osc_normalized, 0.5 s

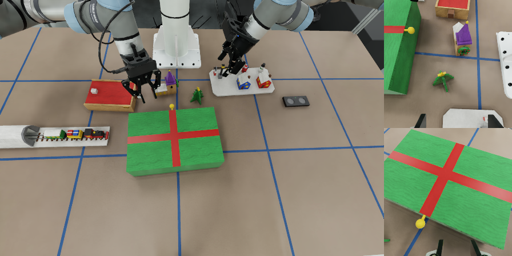R 425 -109 164, 36 15 -92, 43 -90 2, 43. L 288 187 172, 3 -42 -91, -100 -8 0, 88. Camera 804 7 707, -41 7 -91, 6 100 5

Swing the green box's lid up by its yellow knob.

[-0.061, 0.159, 0.000, 0.019, -0.016, -0.192, 0.00, -0.001, 0.002, -0.002, 0.000, 0.000, 0.000, -1.00]
